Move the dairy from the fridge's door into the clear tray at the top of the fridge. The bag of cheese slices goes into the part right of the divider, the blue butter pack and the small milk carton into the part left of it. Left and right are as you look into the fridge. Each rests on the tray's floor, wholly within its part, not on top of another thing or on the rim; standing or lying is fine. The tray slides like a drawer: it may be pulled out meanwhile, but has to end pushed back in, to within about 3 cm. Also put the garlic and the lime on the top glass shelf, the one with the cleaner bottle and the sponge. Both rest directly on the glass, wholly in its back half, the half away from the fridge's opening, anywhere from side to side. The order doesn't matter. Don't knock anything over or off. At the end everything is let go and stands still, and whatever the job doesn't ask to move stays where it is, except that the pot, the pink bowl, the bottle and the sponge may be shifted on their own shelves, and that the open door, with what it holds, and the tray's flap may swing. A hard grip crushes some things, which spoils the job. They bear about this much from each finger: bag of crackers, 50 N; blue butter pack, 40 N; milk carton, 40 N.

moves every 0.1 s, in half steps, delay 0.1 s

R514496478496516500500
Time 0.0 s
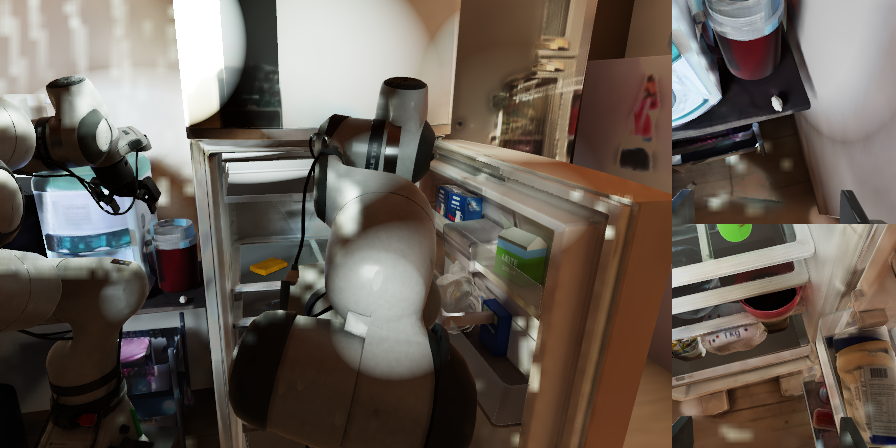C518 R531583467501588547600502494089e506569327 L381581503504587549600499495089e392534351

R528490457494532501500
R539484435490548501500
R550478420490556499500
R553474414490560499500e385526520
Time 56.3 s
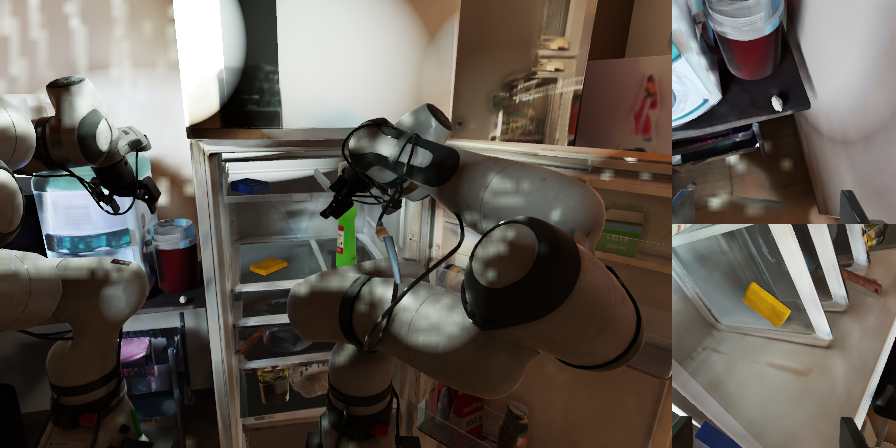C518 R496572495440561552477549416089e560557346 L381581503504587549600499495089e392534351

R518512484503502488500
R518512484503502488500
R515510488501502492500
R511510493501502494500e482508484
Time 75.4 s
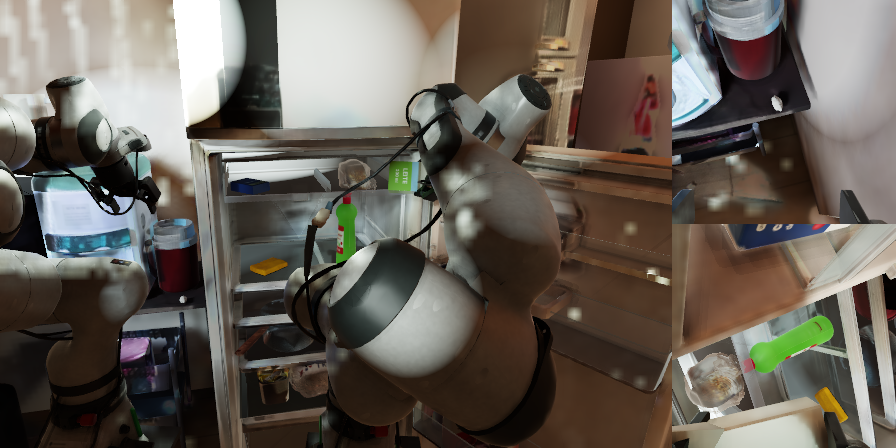C518 R547556487467555577484577438072e527559330 L381581503504587549600499495089e392534351

R394506527475512551490e558506512
R398506521475512549490e554506512
R403506516475512545490e552506513
R409506512474512543490e548506513
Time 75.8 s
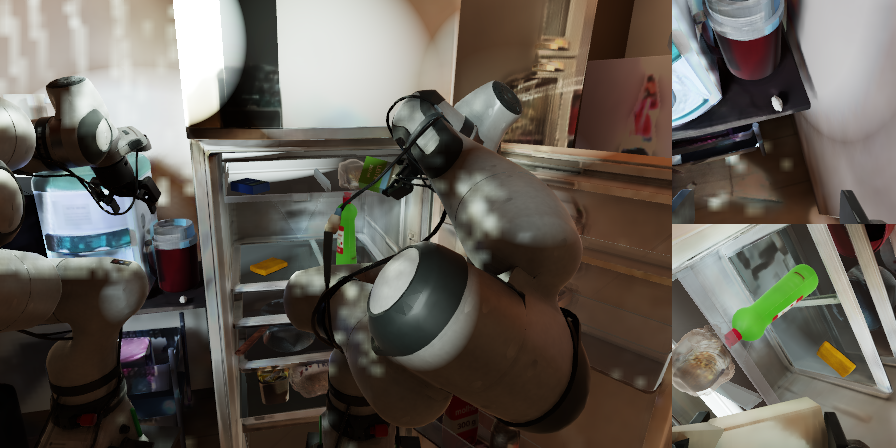C518 R530558492455555571462560430072e537560333 L381581503504587549600499495089e392534351

R414504507474512539490e544506513
R420504504476510535490e540506514
R428502502477510533490e536504512
R436502501479510528490e531504511
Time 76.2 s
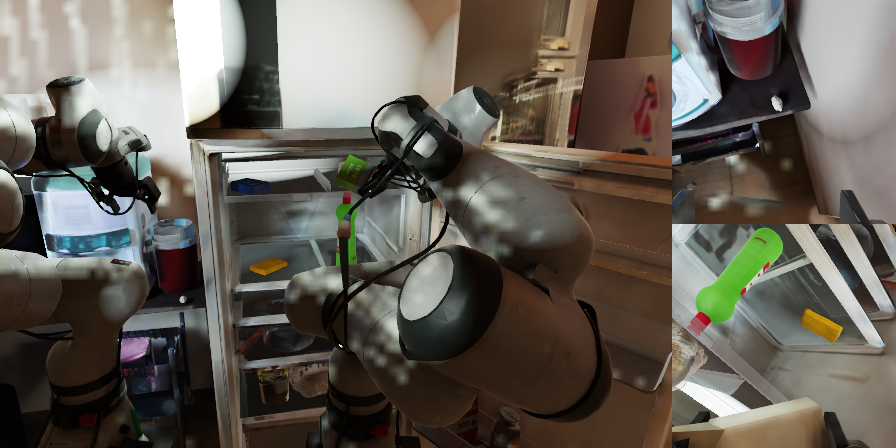C518 R518559493448554566450544425072e543561335 L381581503504587549600499495089e392534351

R446502500480510524490e525504509
R456502499484508520490e519502508
R466500498486506516490e515502506
R475498497489506513490e508502503
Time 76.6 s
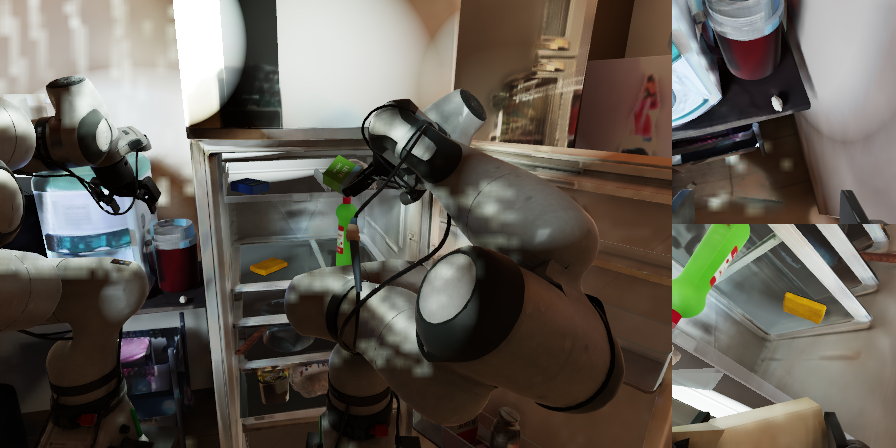C518 R512560493445554564445534424072e547561336 L381581503504587549600499495089e392534351

R486496498493506509490e504502502
R492496497495504507490
R494496497496504504490
R494496499496504504490
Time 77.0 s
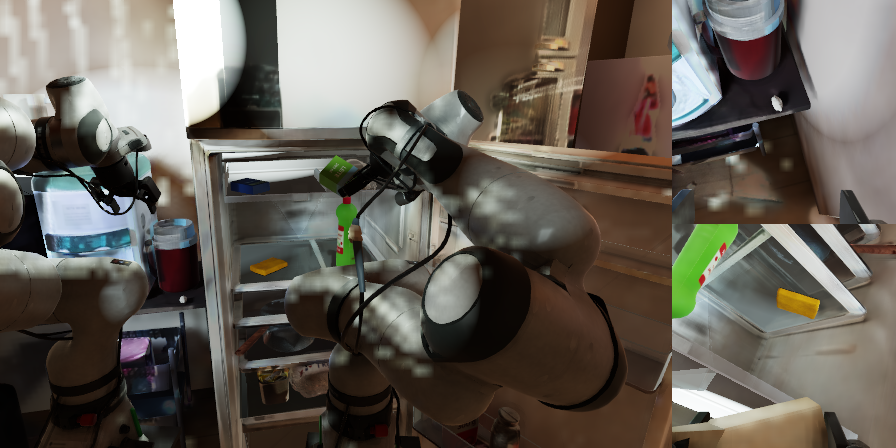C518 R510560493444554563444531423072e548561337 L381581503504587549600499495089e392534351

R494496499496504504490
R496496498
R496496498
hold
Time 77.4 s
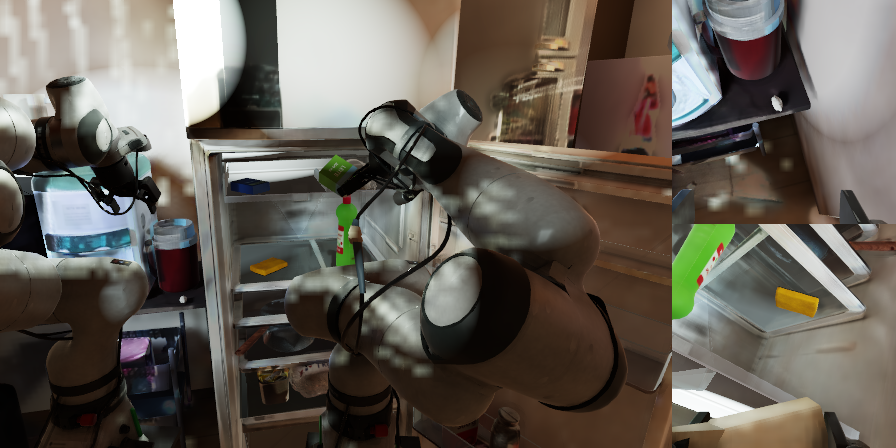C518 R509560493444554563442529424072e548561337 L381581503504587549600499495089e392534351

hold
hold
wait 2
R487512526499502506490
R471522549498506514490
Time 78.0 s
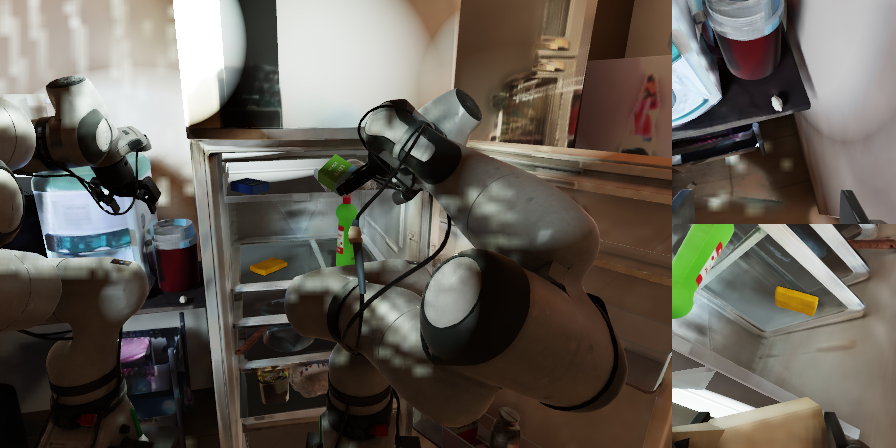C518 R509559493444553563441528424072e549561337 L381581503504587549600499495089e392534351

R471524549496504515490
R470534561492506517490
R473536571490510519490
R476536575490512521490
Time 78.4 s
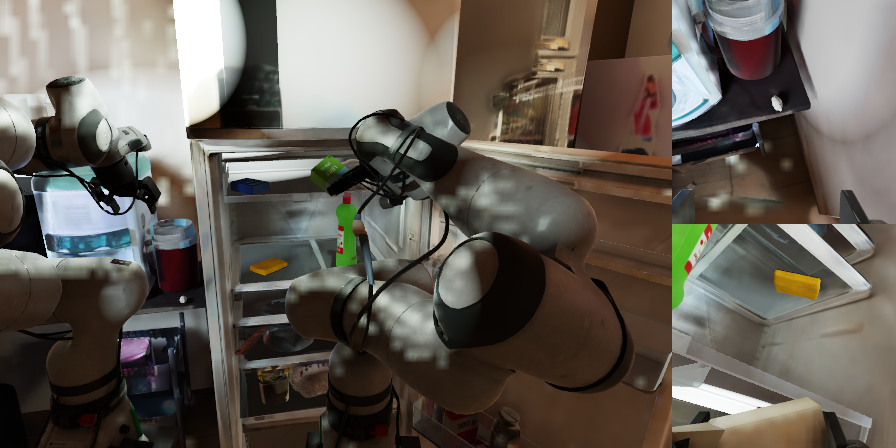C518 R503561499441548565437523426072e552558341 L381581503504587549600499495089e392534351

R476536573490512519490
R477532571490512519490
R479526569492512517490
R477520567492514519490
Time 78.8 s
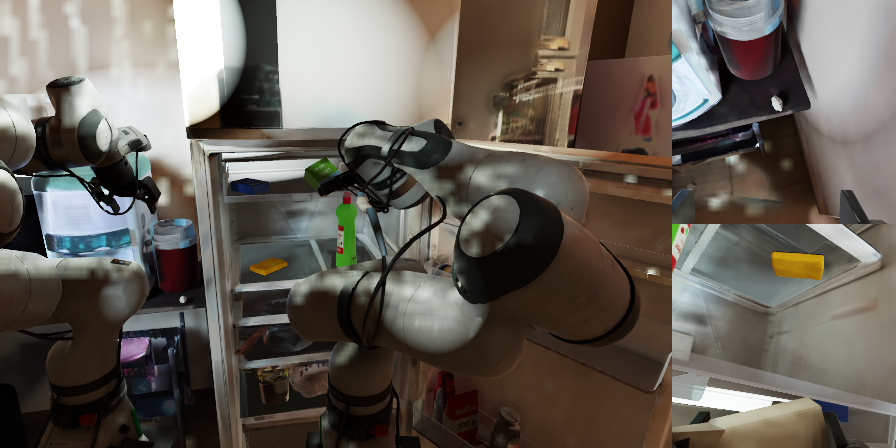C518 R497565509439543567430511429072e559549350 L381581503504587549600499495089e392534351

R477510569494516519490
R473508565494514519490
R470506561496514517490
R470504558498512514490
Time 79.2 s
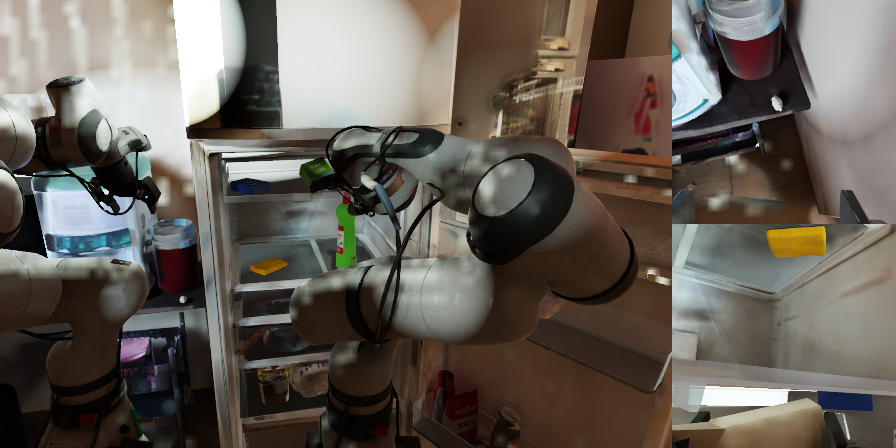C518 R493565516439537570425502434072e564543360 L381581503504587549600499495089e392534351

R468502554498512514490
R467502550497512512490
R465504548497512512490
R463506548499510510490
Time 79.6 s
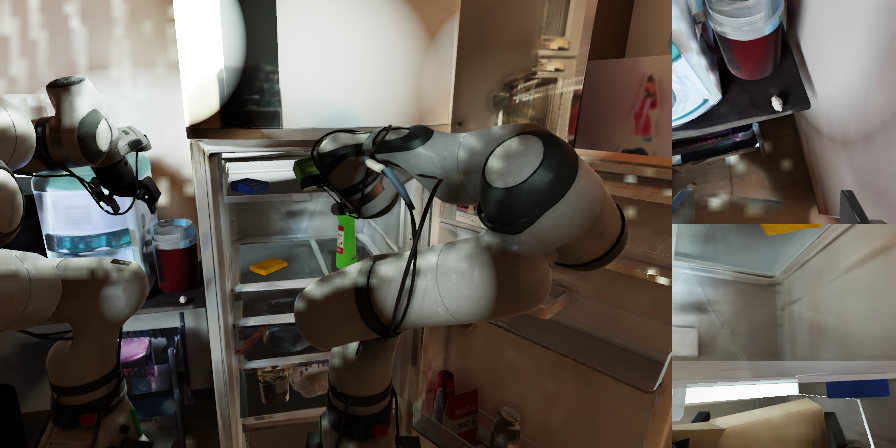C518 R487565522441532574421493439072e569538372 L381581503504587549600499495089e392534351

R461508550499510506490
R459510553498508504490
R460508557498508502490
R464506560498508500490
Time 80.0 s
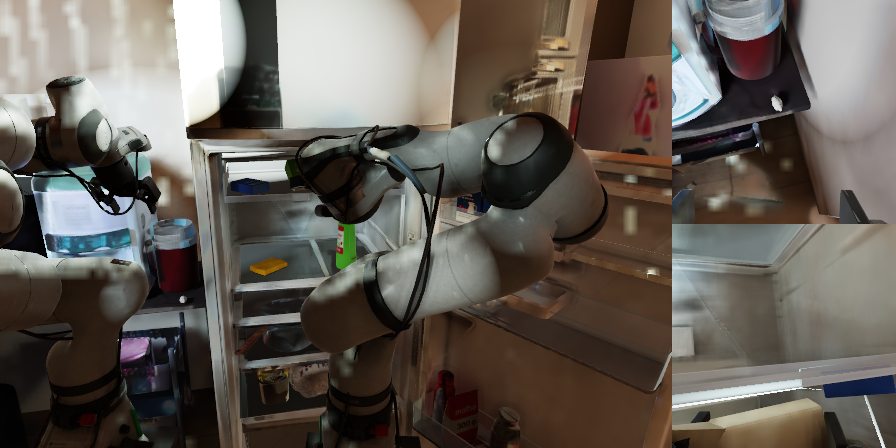C518 R480566526442528576419487443072e572534386 L381581503504587549600499495089e392534351

R466506562500508498490
R472506561500508498490e481464601
R476506559500506496490e479470591
R485508546499504494490
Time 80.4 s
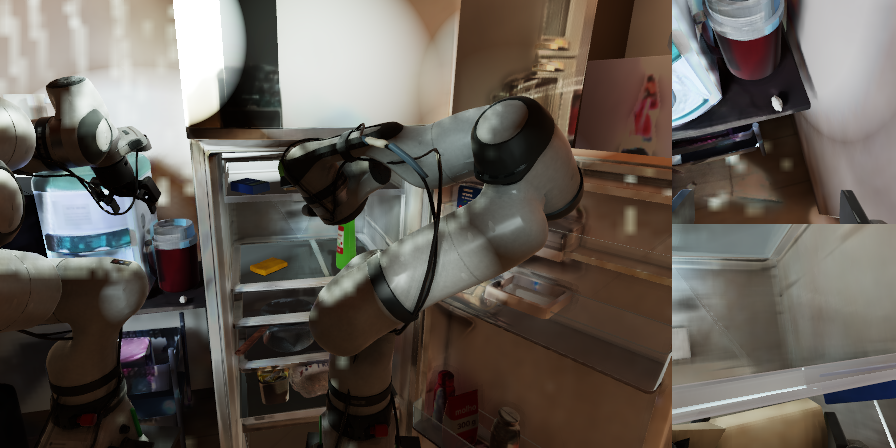C518 R474567531444527578417483446072e572530399 L381581503504587549600499495089e392534351

R496502537503502492490
R503498528505500491490
R509498523505500491490
R508496521505500491517
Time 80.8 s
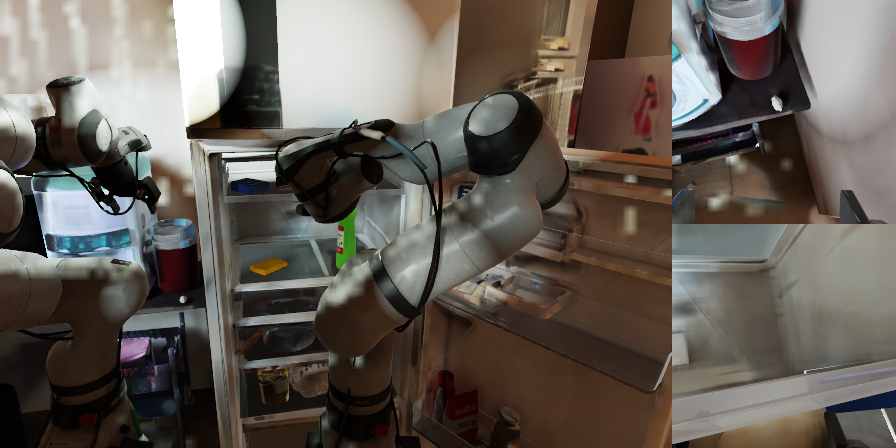C518 R472568534445528578417482448072e571529405 L381581503504587549600499495089e392534351

R508496521505500491517
R506496517503500492517
R501500512503500494512
R499506506
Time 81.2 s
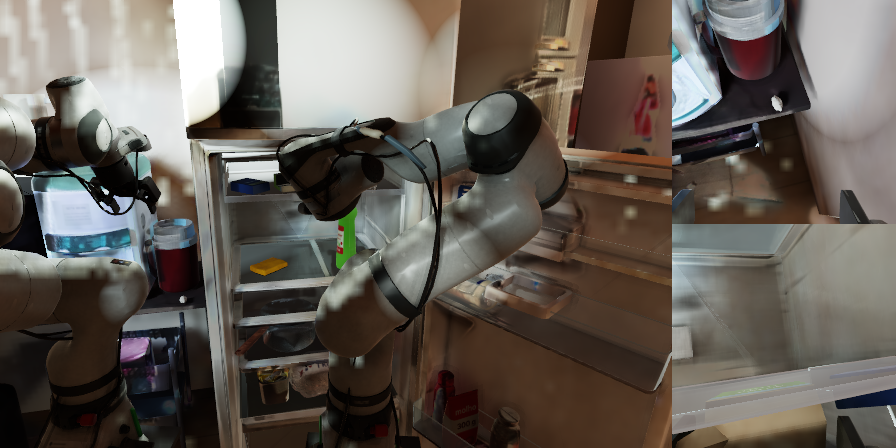C518 R472567535445528579416486447089e570528406 L381581503504587549600499495089e392534351

R505506506
R504506504
R506504501
R506504501
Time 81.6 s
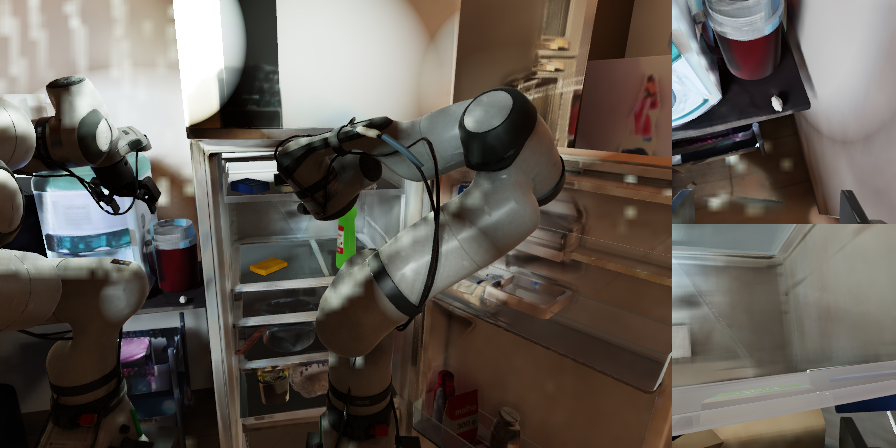C518 R472567536445528579416487447089e570528406 L381581503504587549600499495089e392534351

R506502501
R506502501
R506502501
R514498484500498500500
R521494468500494498500
R536490444500488496500
R552484424499484494500
R571482412498482496500
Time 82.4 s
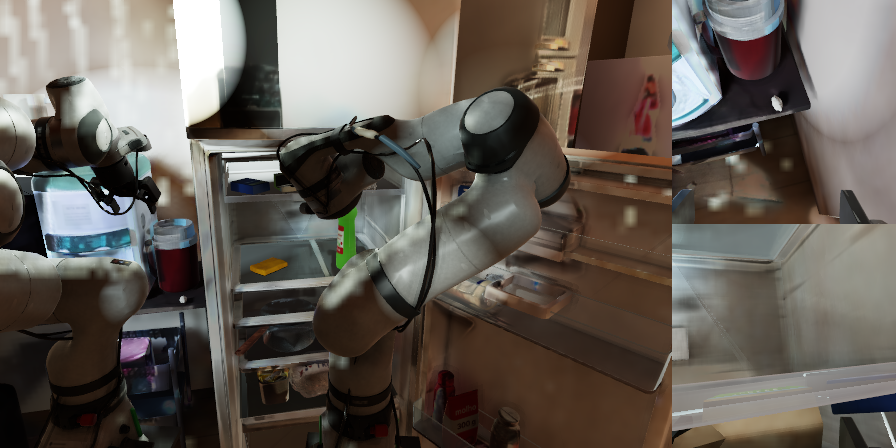C518 R474567534444530577417488445089e569528400 L381581503504587549600499495089e392534351

R570484402496476496500
R557484395494474497500
R557488393492474497500
R548492388489472495500
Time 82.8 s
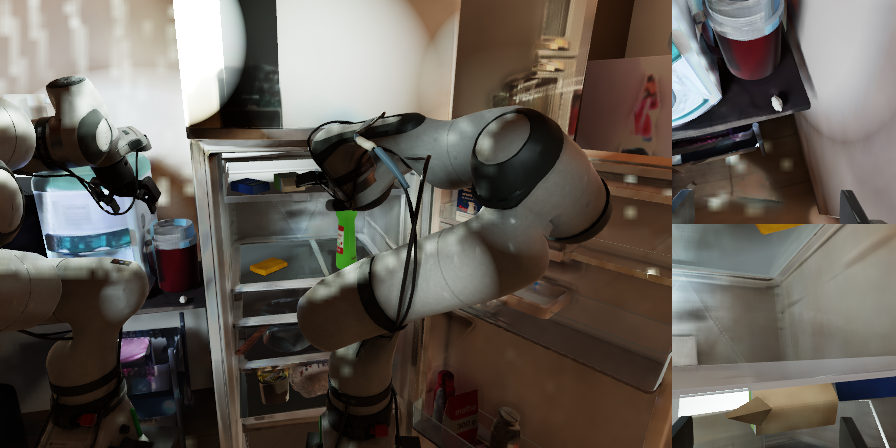C518 R487565525440535572421488439089e567534376 L381581503504587549600499495089e392534351

R536496386487472495500
R524492383485472494500
R518484383485472494500
R514480386483472492500
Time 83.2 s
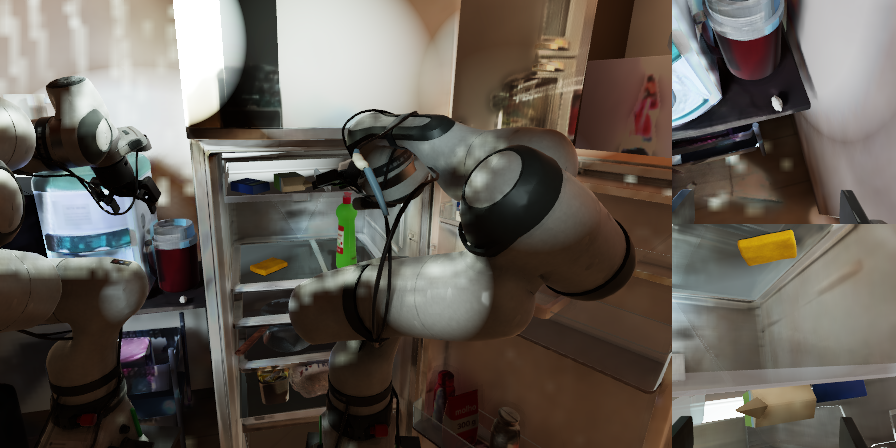C518 R497564511431541560430485430089e560543355 L381581503504587549600499495089e392534351

R510474386481474492500e448546427
R508472387479478492500e451540439
R508470389479480490500
R508472389479482488500
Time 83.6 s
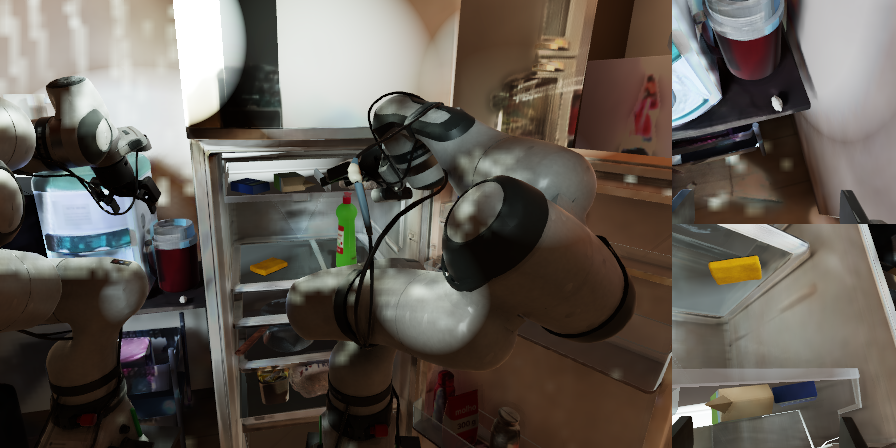C518 R500559497426546549438482423089e554549346 L381581503504587549600499495089e392534351

R508472389479482488500
R508472389479482488500
R510474388478484486500
R510474390478486486500
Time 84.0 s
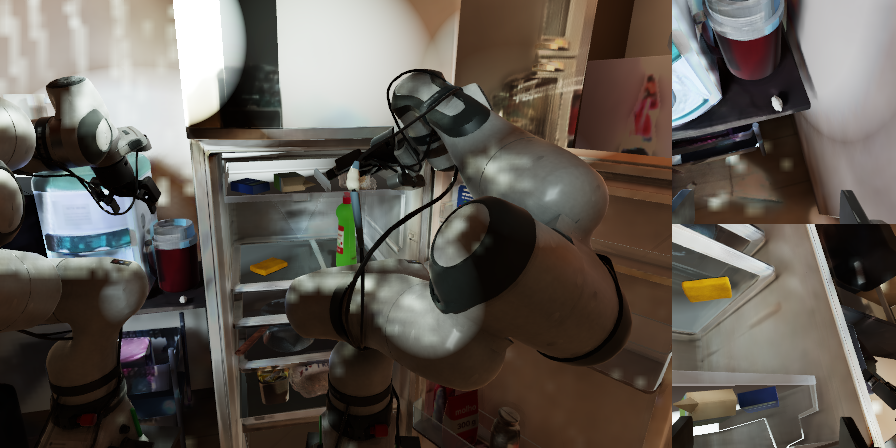C518 R503553484423551538446479419089e551552342 L381581503504587549600499495089e392534351

R511478394480488486500
R505488417483492488500
R504492425485494488500
R501498432485494488500
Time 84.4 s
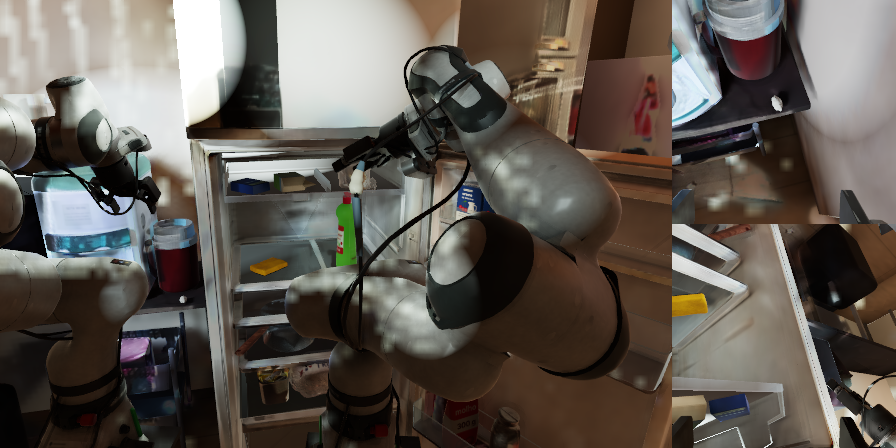C518 R506547473422555531450476417089e550555340 L381581503504587549600499495089e392534351

R501500436485494488500
R500500440487496489500e478504486
R500502446487498489500e476502486
R499504452489498489500
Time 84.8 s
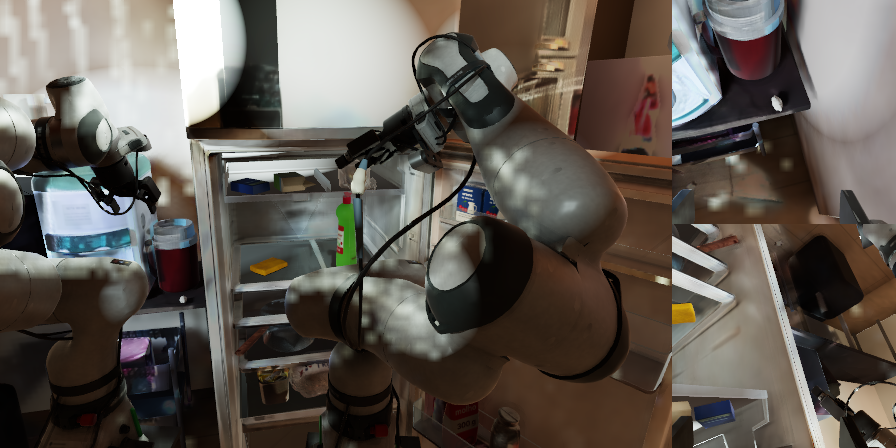C518 R507546468423557527452475416089e549555340 L381581503504587549600499495089e392534351

R495506454489498491500
R493506456487498491500
R493506456487498493500
R493504456487498493500
